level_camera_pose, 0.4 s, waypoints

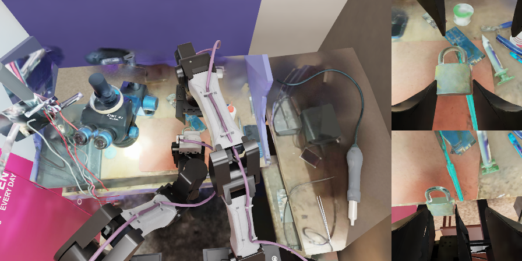R -6 748 368, 2 99 11, 100 -1 -3, 72. L -32 792 309, -1 26 97, 100 2 1, 43. Camera 884, -1 91 41, 100 1 0
R499687342502599511600499497072 L492698327499526597600502501043

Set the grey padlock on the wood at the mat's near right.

R495684338500599514600500497072 L493696327502524597600501497000
